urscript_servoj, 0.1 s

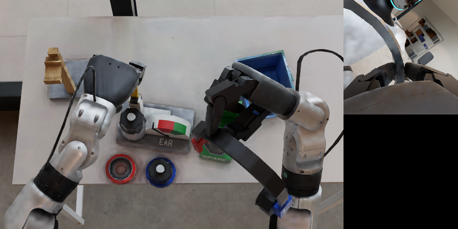R joints -47 -22 -12 -2 30 7 58, 242 -57 384, -72 69 -9, 38 50 78, 9, tips -23 79 126, -23 96 123, -56 47 56. L joints -50 34 -34 2 47 18 -28, 382 73 195, 17 -12 -98, 80 -57 21, 40, tips 12 54 126, 11 101 132, 44 34 51. Camera 39 1 1029, 34 -1 -94, -3 -100 0
servoj([-0.8142, -0.3885, -0.2150, -0.0291, 0.5263, 0.1242, 1.0140]) # right
rq_move(231) # right
set_thumb([-0.023, 0.079, 0.126]) # right
set_index([-0.023, 0.096, 0.123]) # right
set_middle([-0.056, 0.047, 0.056]) # right
servoj([-0.8765, 0.5850, -0.5942, 0.0296, 0.8246, 0.3162, -0.4941]) # left
rq_move(150) # left
set_thumb([0.012, 0.054, 0.126]) # left
set_index([0.011, 0.101, 0.132]) # left
set_middle([0.044, 0.034, 0.051]) # left

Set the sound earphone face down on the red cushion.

rq_move(255) # right
set_index([-0.023, 0.097, 0.123]) # right
servoj([-0.7900, 0.6682, -0.6317, -0.1287, 0.8881, 0.3043, -0.5070]) # left
rq_move(141) # left
